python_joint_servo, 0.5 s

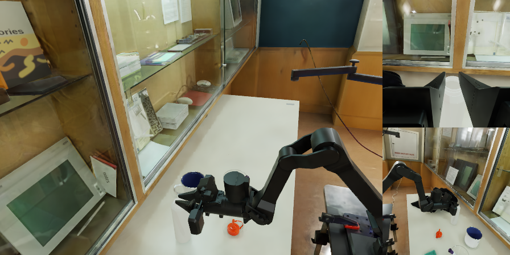R joints 1 132 56 71 0 -1, 553 6 181, 99 1 -10, 2 -100 2, 21. Camera 306 507 738, 32 -81 -49, -94 -33 -6
arm.servo_j([0.011, 2.303, 0.973, 1.231, -0.003, -0.021])
arm.gripper.move(0.021)

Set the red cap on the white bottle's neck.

arm.servo_j([-0.004, 2.217, 0.976, 1.086, -0.048, -0.047])
arm.gripper.move(0.031)
